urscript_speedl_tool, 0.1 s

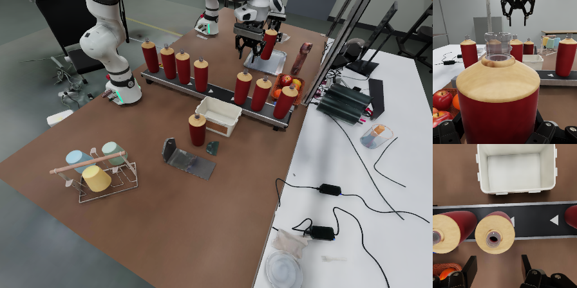R 176 458 856, -1 100 0, -90 -1 43, 60. L 383 554 1258, -33 26 -91, -94 2 34, 78. Camera 772, 5 81 59, 100 -6 0

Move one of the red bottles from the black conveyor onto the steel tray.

speedl(in_tool([0.023, -0.015, 0.009, 0.00, 0.00, 0.00]), a=5) # right
rq_move(83) # right
speedl(in_tool([-0.078, -0.083, -0.089, 0.05, -0.01, -0.03]), a=5) # left
rq_move(145) # left
